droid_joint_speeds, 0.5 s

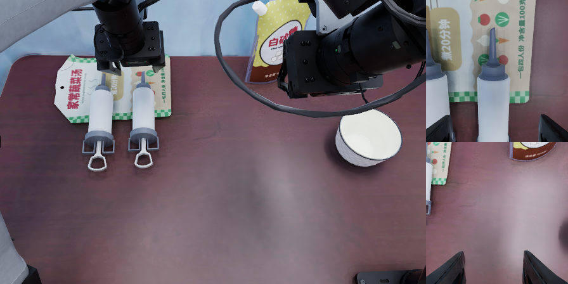R joints 48 83 89 -70 13 38, 250 -91 258, 46 18 -87, 15 -98 -12, 46. L joints -24 112 98 -64 -6 -27, 393 155 128, 23 1 -97, 7 -100 0, 65. Camera -27 47 584, 49 -5 -87, -5 -100 3

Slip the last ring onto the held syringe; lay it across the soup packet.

[0.00, 0.00, 0.00, 0.00, 0.00, 0.00, 0.52, 0.00, 0.00, -0.01, 0.02, 0.00, 0.00, 0.34]
